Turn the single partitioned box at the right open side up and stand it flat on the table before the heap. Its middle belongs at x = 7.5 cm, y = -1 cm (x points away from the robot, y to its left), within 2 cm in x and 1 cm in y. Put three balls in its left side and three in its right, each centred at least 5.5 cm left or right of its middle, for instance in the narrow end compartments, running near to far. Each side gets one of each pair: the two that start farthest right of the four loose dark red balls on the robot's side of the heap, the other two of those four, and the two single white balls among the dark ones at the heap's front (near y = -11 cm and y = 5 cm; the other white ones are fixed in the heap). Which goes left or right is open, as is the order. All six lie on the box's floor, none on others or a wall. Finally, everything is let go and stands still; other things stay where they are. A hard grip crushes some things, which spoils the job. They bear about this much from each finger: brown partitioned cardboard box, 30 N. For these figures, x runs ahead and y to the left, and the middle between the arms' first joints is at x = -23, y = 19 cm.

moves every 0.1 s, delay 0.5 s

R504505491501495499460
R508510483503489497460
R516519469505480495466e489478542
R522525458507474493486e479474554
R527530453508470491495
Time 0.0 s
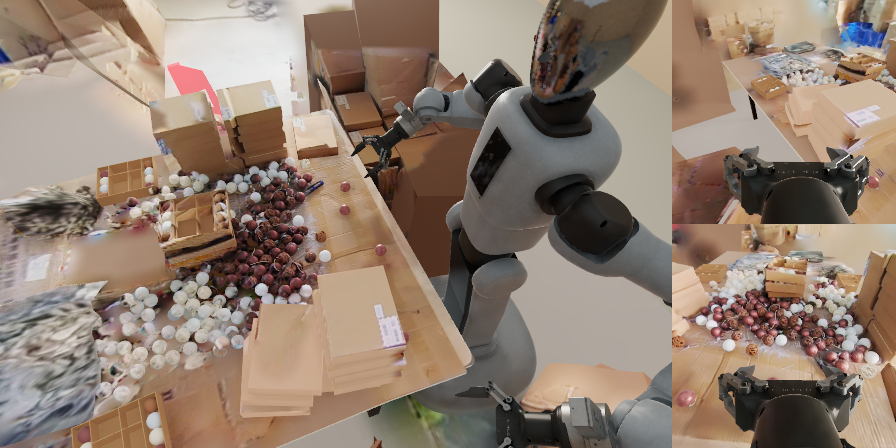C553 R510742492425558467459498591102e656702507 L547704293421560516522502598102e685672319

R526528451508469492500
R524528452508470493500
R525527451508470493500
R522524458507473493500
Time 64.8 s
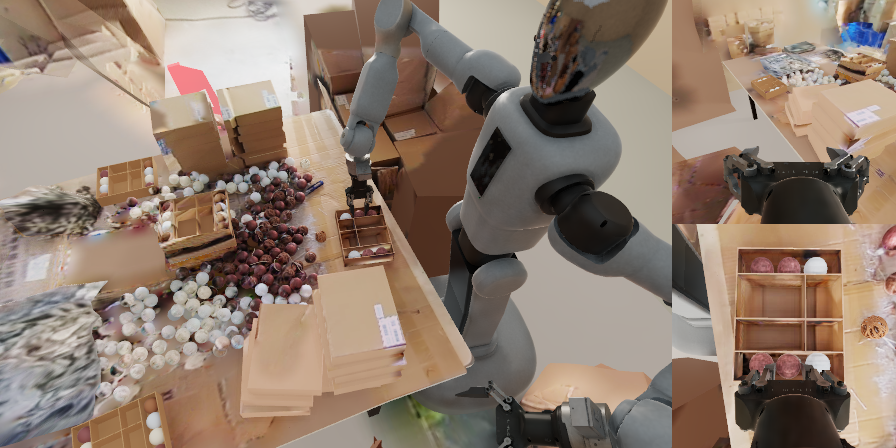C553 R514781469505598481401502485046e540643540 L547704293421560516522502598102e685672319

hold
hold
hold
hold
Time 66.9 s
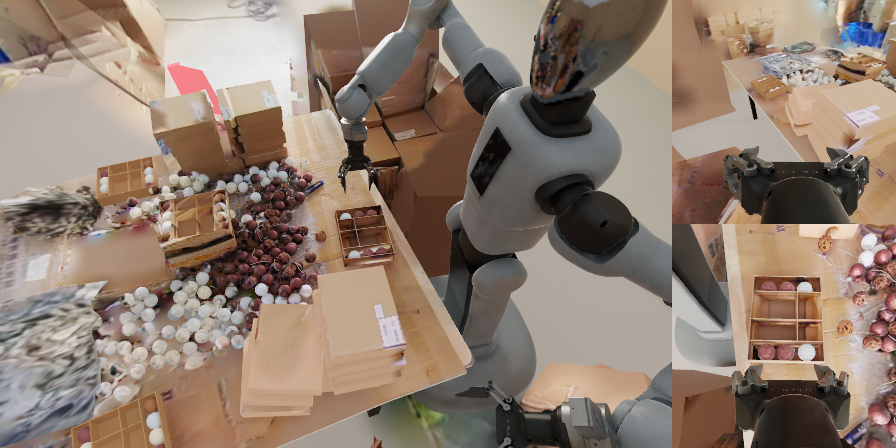C553 R512758477508594465401502483080e567643554 L547704293421560516522502598102e685672319

hold
hold
hold
hold
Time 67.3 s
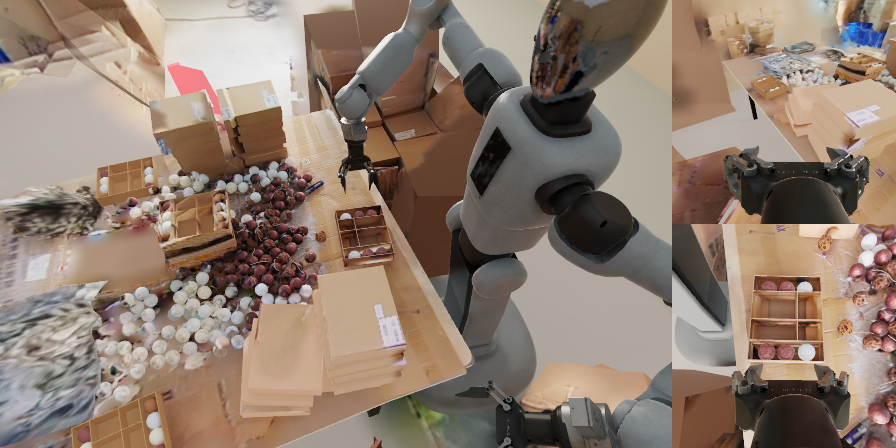C553 R512758477508594465401502483080e567644554 L547704293421560516522502598102e685672319

hold
hold
hold
hold
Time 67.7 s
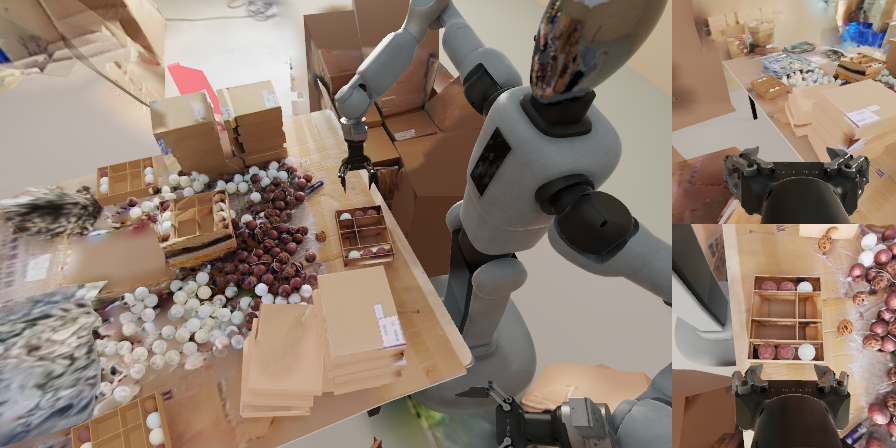C553 R512758477508594465401502483080e568644554 L547704293421560516522502598102e685672319

hold
hold
hold
hold
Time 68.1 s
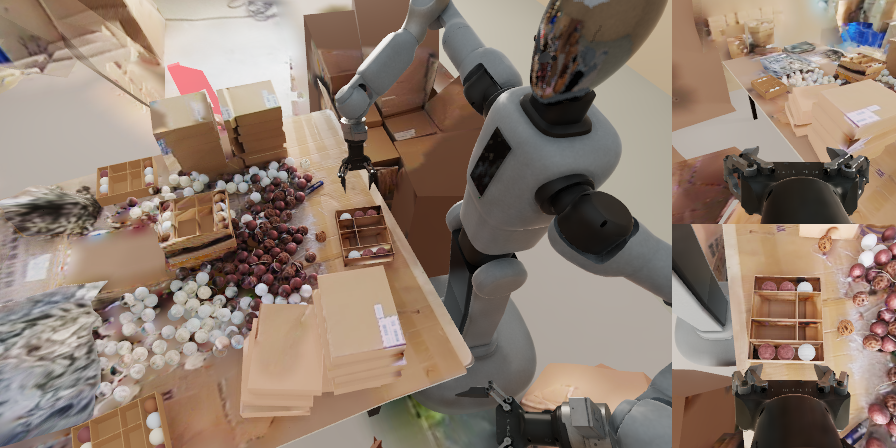C553 R512758477508593465401502483080e568644554 L547704293421560516522502598102e685672319

done
